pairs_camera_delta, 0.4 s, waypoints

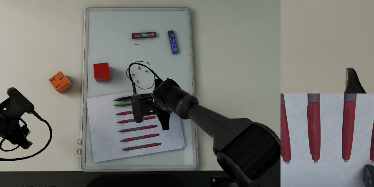R 64 47 838, -1 19 98, -15 -97 19, 2. L -352 101 732, 0 20 98, 75 64 -13, 40. Camera 865, 1 -20 -98

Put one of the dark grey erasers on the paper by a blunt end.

R: position x=-1 y=+1 z=+1 rotation rx=-0.2 ry=-0.1 rz=+0.2 grip=+14 | L: position x=+0 y=+0 z=+0 rotation rx=+0.0 ry=-0.1 rz=+0.0 grip=-1
